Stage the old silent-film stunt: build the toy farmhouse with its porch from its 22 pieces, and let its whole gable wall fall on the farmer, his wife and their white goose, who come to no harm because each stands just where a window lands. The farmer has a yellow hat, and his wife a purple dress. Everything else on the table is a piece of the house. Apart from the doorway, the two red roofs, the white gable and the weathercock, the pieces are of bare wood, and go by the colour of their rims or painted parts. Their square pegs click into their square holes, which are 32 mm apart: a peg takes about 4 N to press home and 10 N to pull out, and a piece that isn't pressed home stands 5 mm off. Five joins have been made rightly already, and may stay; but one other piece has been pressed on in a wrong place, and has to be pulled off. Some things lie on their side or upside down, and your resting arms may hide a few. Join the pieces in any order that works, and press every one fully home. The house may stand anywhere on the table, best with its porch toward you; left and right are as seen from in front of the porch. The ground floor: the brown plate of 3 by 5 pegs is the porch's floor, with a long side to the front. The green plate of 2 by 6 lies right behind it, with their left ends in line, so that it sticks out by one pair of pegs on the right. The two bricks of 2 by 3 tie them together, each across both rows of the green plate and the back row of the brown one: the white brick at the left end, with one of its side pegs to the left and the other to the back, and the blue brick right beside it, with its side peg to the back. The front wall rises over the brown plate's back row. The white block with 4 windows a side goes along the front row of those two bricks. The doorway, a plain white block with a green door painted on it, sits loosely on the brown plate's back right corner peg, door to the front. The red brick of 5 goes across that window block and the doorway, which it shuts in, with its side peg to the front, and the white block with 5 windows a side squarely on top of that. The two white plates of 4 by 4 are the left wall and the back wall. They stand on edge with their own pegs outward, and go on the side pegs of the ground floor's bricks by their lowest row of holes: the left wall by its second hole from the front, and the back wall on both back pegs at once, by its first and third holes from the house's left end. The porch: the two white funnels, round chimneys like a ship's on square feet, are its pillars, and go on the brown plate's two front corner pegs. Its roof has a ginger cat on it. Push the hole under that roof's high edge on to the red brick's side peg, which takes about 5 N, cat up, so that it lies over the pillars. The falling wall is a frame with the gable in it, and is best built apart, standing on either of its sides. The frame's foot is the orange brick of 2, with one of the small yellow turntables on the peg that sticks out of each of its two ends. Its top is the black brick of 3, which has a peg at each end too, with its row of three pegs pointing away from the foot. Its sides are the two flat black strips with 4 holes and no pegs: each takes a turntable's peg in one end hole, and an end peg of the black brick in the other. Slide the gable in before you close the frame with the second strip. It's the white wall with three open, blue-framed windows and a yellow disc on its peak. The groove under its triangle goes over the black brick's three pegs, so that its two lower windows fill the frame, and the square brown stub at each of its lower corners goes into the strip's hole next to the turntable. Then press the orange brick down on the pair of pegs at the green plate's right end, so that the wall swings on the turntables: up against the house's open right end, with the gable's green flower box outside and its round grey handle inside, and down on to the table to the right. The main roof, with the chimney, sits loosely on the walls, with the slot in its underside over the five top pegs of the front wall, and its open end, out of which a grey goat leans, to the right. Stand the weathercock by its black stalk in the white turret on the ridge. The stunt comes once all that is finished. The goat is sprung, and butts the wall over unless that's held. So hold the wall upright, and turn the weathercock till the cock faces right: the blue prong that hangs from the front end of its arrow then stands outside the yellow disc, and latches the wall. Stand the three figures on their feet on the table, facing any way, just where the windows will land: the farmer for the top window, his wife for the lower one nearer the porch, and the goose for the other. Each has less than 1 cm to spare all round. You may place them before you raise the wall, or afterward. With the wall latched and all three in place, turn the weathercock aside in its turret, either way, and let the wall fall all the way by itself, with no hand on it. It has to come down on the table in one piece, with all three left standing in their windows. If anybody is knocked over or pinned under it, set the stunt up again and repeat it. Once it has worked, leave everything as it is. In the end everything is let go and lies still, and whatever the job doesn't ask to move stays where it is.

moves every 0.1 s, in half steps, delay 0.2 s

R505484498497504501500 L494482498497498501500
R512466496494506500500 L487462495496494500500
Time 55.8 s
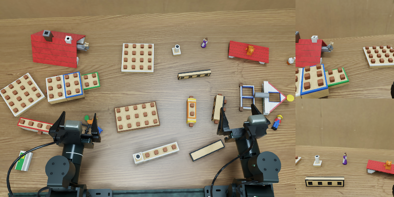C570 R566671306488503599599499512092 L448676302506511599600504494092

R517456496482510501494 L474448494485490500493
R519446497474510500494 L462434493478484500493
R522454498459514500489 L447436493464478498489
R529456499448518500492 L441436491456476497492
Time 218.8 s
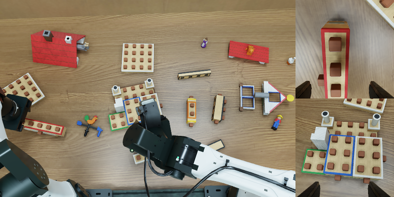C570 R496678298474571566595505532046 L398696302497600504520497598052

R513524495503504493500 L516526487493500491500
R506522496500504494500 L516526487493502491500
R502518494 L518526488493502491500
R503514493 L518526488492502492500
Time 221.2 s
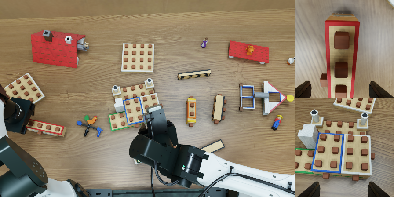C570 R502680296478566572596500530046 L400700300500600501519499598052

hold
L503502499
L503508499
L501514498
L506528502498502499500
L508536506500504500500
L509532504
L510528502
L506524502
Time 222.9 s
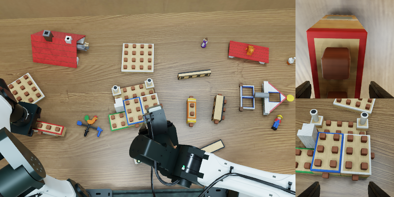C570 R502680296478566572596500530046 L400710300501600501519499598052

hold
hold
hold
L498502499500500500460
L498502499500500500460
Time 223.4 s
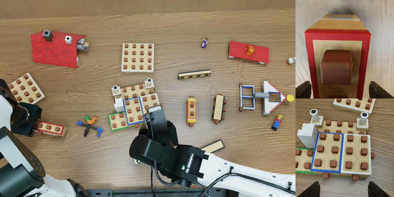C570 R502680296478566572596500530046 L401711300501600500519500598052

L498500499500500500469
L500500500500500500470
L500500500500500500470
hold
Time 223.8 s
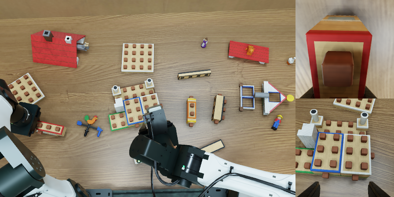C570 R502680296478566572596500530046 L400711300501600500520500598031

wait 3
L492470510507500505490
L485440520511500509490
L498420532513510510490
L507404544515520511490
L523390555517538511490
L537382563518552514490
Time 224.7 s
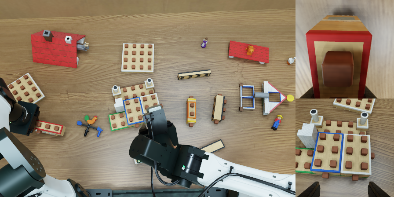C570 R502680296478566572596500530046 L400709300501600500520500598031

L552378567518568514490
L564374570520578515490
L573372563521586513490
L579372555521588513490
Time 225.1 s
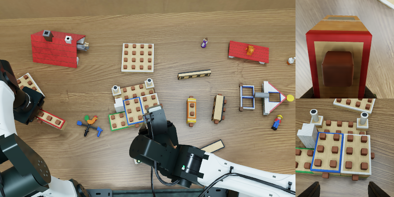C570 R502680296478566572596500530046 L408695309500600502546498589031

L584372544521590513490
L589374535521590513490
L594376524521590511490
L595380516521590511490
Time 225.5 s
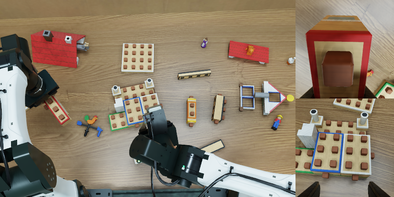C570 R502680296478566572596500530046 L422680316499600505580497560031

L594410518516590509490
L595438522510590508490
L598468530508590508490
L600492540506590507490
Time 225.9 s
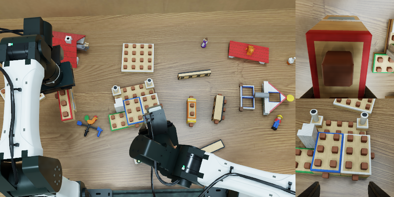C570 R502680296478566572596500530046 L438667319500600509598498517031

L603512539504590506490
L606518538504590506490
L612524532507590505490
L616526529505590504490
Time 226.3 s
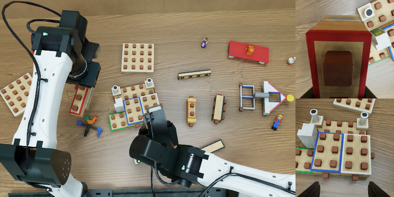C570 R502680296478566572596500530046 L453668323501600507597500477031

L619528517505590504490
L618530513505590504490
L618530504506588502490
L616528498504586502490
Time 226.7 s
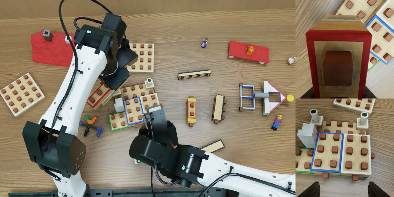C570 R502680296478566572596500530046 L474678327502600503573501431031

L601520497504574500490
L586514497506564500490
L554514495503546499490
L532518490499532502490
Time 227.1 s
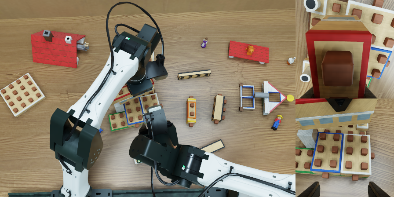C570 R502680296478566572596500530046 L492686325500600500538500408031

L516498494505518498490
L510482496509512495490
L503484499509506495490
L496484505509502495490
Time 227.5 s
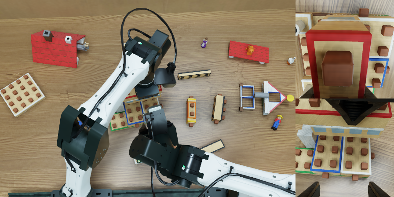C570 R502680296478566572596500530046 L496690324500600499525499403031

L497498503505502498490
L499510502500502500490
L499508502
L501506503
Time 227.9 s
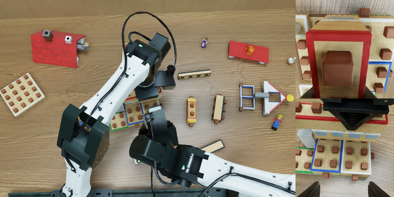C570 R502680296478566572596500530046 L496693324500600498523499403031

L500506500
L500504500
hold
L501496503
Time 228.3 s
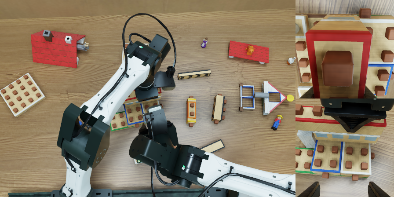C570 R502680296478566572596500530046 L496695324500600498523498403031

L503496503
L503496503
L501496503
L501494503
L501494503
L501494503
L501494503
L501494503
L501494503
L501494503
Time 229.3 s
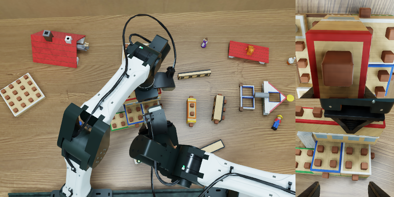C570 R502680296478566572596500530046 L496695324499600498523498403031

L501494503
L501494503
L501496503
L501496503
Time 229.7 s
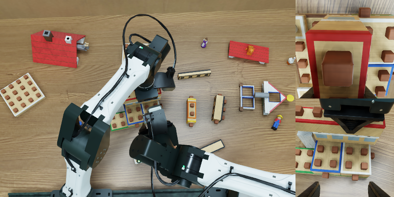C570 R502680296478566572596500530046 L496695324499600498522498403031

L501496503
L501496503
L501496503
L501496503
L501496503
L501496503
L501496503
L501496503
L501496503
L495496502
L490498502
L487498499
L489500495
L492502492
L493502491
L494500489
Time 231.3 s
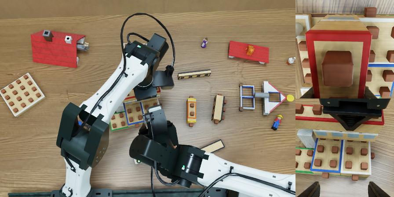C570 R502680296478566572596500530046 L495695325500600499523499403031

L492500488
L492500488
L492500488
L494500489
L493500491
L494496493
L496496494
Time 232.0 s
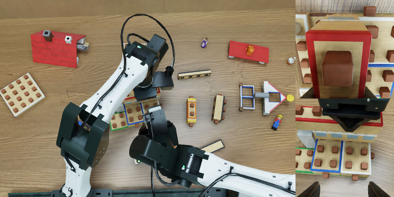C570 R502680296478566572596500530046 L495696325500600499523499403031

L496496494
L494496493
L494496493
L496496494
L496494494
L496494494
L496494494
L496494494
L496494494
L496494494
L497494497
L499496497
hold
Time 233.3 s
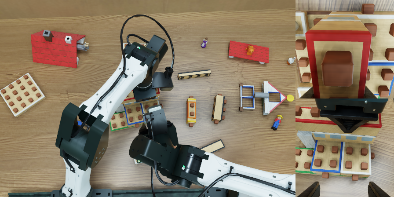C570 R502680296478566572596500530046 L495696324500600498522499403031

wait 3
L500500500501498498490
L500502500
L500504500
L500506500
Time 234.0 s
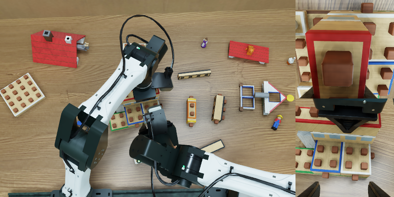C570 R502680296478566572596500530046 L494696324500600499522499403031

hold
hold
hold
hold
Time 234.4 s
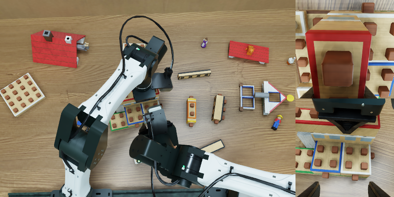C570 R502680296478566572596500530046 L494697324500600499523499403031

L501502498
L501504498
L501504498
L501506498
L502506501
L502504501
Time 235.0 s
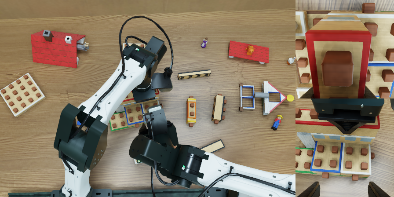C570 R502680296478566572596500530046 L494697324500600499523499403031

hold
L502504501
L502504501
L502504501
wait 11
L500518496497500503490
L496534490492500503490
L493544486489500506490
L491552481484500506490
L488560476481500509490
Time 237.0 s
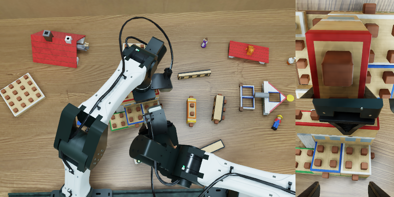C570 R502680296478566572596500530046 L494698324501600499523499403031

L486572470478500510490
L486570470478500510490
L485578468476500512490
L483584463473500513490
L482590460470500514490
L482590460470500514490
L481594457470500515490
L480598455468500515490
L477602451467500517490
L476604449465500516490
L477598451465500516490
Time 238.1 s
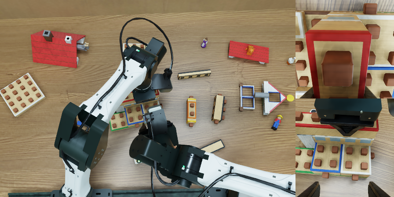C570 R502680296478566572596500530046 L494699324500600499523499403031

L477596451467500517490
L477598451467500517490
L477598451467500517490
L477596451467500517490
L477596451467500517490
L477596451467500517490
L477596451467500517490
L477596451467500517490
L482572464476500512490
L490546476484500506490
L495524485490500504490
L500504494497500501490
L500506496497500501516
L498506495497500501516
L499506493497500501514
L498506495
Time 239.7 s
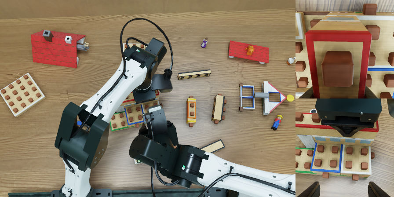C570 R502680296478566572596500530046 L494699324500600499523499403039

L498506495
L499506493
L498506495
L498506495
L498506495
L498506495
L498506495
L498506495
L498506495
L498506495
L498506495
L500506496
L499504497
hold
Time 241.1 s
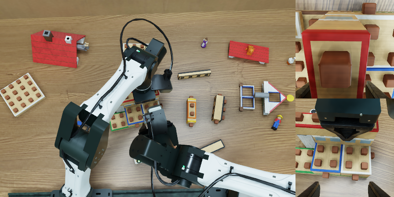C570 R502680296478566572596500530046 L494700324500600498523498403046

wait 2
R512492507497500501500 L501490509504502502500
R525484513495498502500 L498478521509502504500
R546484524493504501500 L498480521509502504500
R560488534492510499500 L500480522509500504500
R581500540489514495500 L500496506502502501500
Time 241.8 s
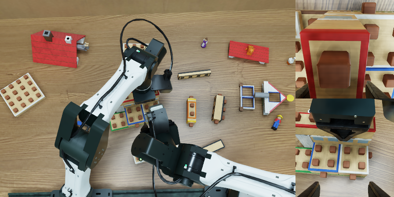C570 R504679297478567571596500529046 L494700324500600498523498403046

R594506544486518492500 L501508498498502499500
R609504541485520494500 L501508498
R611504536484520496500 L498508495
R616506524482520497500 L503470503505502498500
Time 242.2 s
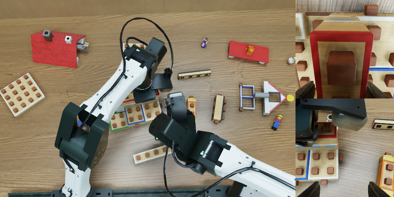C570 R519678305489571570598498517046 L494699324500600499523499403046

R615508516482520497500 L506436511511502494500
R614510502481520499500 L507420514514500493500
R613508495482520501500 L508408516515502491500
R614508482481522503500 L513396505514500493500
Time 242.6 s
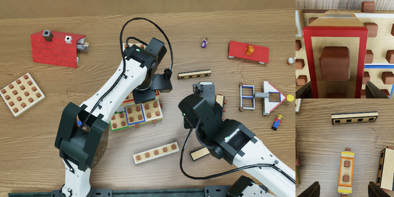C570 R540678310503576564600496500046 L494698324500600498523498403046

R610508475482522506500 L518382499514500493500
R605510462481522509500 L523382486515498491500
R600510453483524510500 L528388475515498491500
R590510440484524513500 L533416442509498495500
